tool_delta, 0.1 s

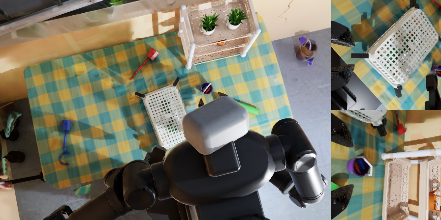R 193 1751 330, -29 52 80, 94 0 34, 76. L -28 1690 65, 19 88 43, 91 0 -42, 35. Camera 1798, 0 99 15, 100 0 0

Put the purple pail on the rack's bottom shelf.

R502500528500500500501 L500500500500500500501
